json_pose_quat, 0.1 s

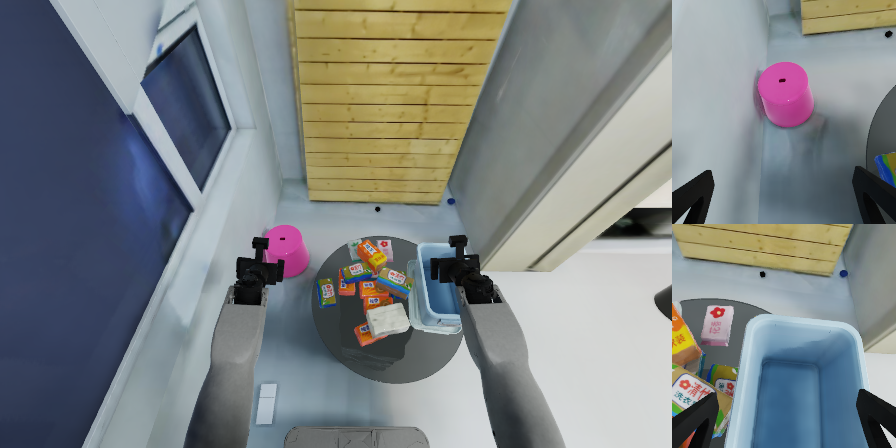R 594 -282 292, 78 -6 -62, 2 -99 11, 89. L 590 297 286, 77 9 -63, -1 -99 -15, 89. Base. Camera 157 60 1026, 62 1 -78, 1 -100 -1
{"right": {"position": [0.594, -0.282, 0.292], "rotation": [0.047, 0.899, 0.032, 0.435], "gripper": 0.089}, "left": {"position": [0.590, 0.297, 0.286], "rotation": [0.067, -0.901, 0.037, -0.427], "gripper": 0.089}, "base": [0.000, 0.000, 0.000]}

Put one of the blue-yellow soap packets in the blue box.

{"right": {"position": [0.594, -0.282, 0.291]}, "base": [0.010, 0.001, 0.000]}
